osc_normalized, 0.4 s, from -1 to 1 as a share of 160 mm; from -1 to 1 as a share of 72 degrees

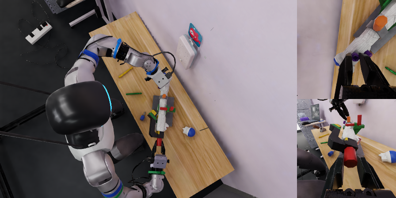R 214 -109 104, 37 92 -15, 92 -38 -7, 22. L 316 143 135, 39 -36 -85, -91 -31 -29, 15. Camera 148 -161 1067, 8 26 -96, 95 -30 0

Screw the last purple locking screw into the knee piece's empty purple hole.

[-0.001, 0.000, 0.002, -0.001, -0.003, 0.001, 1.00, 0.003, -0.008, -0.003, 0.131, -0.054, -0.399, 0.72]
